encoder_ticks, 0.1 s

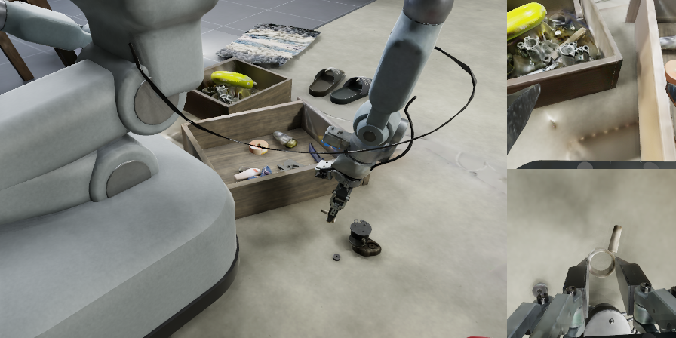R joints 23 45 -132 91 26 2 -11, 262 -314 62, -7 20 -98, 94 34 0, 24. L joints 119 -60 -47 -114 -25 6 15, 302 325 224, 79 -22 -57, -26 -97 1, 101. Camera -429 -732 775, 57 58 -59, 71 -70 0
2308,2561,549,3081,2338,2068,1919,24,3397,1362,1510,746,1759,2119,2220,101

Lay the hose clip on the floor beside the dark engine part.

2276,2564,563,3050,2330,2077,1924,0,3397,1362,1510,746,1759,2119,2220,101
